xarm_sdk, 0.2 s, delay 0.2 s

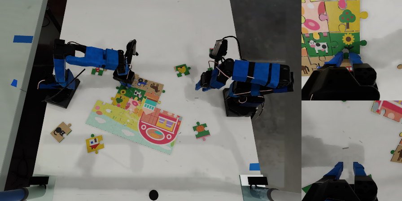R 28 -175 58, 5 20 -98, -3 98 20, 18. L 43 98 19, 0 -1 -100, 31 95 -1, 10. Camera -262 -18 636, 37 2 -93, 8 -100 1
right.set_servo_cartesian([27.8, -175.4, 57.7, 168.3, 3.1, -178.9])
right.set_gripper_position(132)
left.set_servo_cartesian([43.4, 98.4, 18.6, -179.7, 0.1, 161.8])
left.set_gripper_position(76)

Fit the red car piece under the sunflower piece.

right.set_servo_cartesian([27.8, -175.2, 57.9, 168.2, 3.0, -179.0])
right.set_gripper_position(130)
left.set_servo_cartesian([39.8, 99.0, 18.2, -179.7, 0.1, 161.8])
left.set_gripper_position(61)
